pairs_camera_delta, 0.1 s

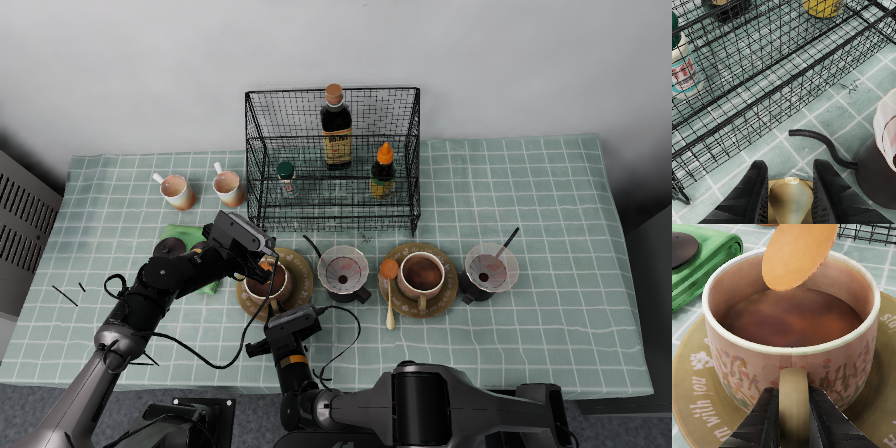R -120 172 833, -31 -58 75, 93 -33 13, 11. L -127 28 738, 53 -26 81, 77 55 -32, 16. Camera 873, -5 -43 -90

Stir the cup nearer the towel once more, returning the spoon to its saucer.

R: position x=+0 y=+0 z=+0 rotation rx=+0.0 ry=+0.0 rz=+0.1 grip=-11 | L: position x=+1 y=-2 z=-5 rotation rx=+0.5 ry=+0.2 rz=+0.2 grip=-16
